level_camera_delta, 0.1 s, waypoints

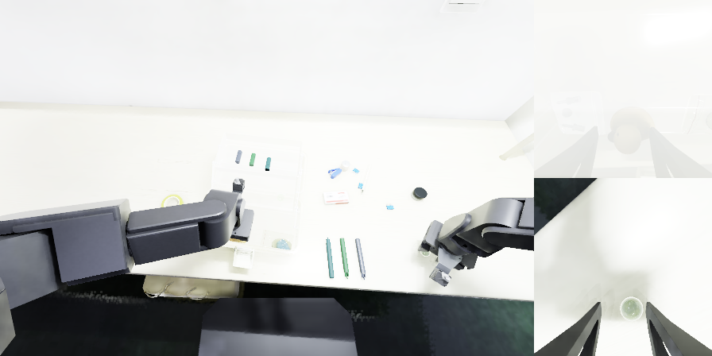R 410 625 149, 1 100 0, -79 1 61, 43. L -93 600 199, -1 100 2, 99 1 -17, 50. Base. Camera 645, -1 86 52, 100 1 0

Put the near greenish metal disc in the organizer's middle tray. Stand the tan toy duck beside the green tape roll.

R495502502500500500501 L500500498500500500499 B500500500
